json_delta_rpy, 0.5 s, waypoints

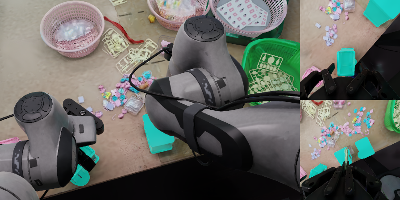R 366 -156 185, 0 7 -100, -49 -87 -6, 9. L 343 138 96, 0 0 -100, -79 -61 1, 88. Camera 67 -2 955, 41 -12 -90, -27 -96 0

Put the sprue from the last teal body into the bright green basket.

{"right": {"position": {"x": -0.1, "y": -74.6, "z": 1.6}, "rotation": {"roll": 2.4, "pitch": -0.6, "yaw": 8.2}, "grip": 0.00}, "left": {"position": {"x": -0.4, "y": 6.5, "z": -12.1}, "rotation": {"roll": -0.1, "pitch": -0.3, "yaw": 0.2}}}
